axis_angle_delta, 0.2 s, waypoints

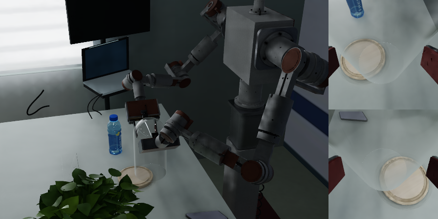R 468 -60 208, 0 76 -65, 100 0 0, 84. L 468 88 212, 1 -77 -64, -100 -1 0, 84. Base. Camera 787 1541 1128, -22 -87 -44, -97 24 0

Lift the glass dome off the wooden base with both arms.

right position: -4.0 1.5 -0.1; rotation: -0.94 -0.18 0.28 0.1
left position: -4.0 1.5 0.0; rotation: -0.43 -0.89 0.14 0.1
base: 0.0 0.0 0.0
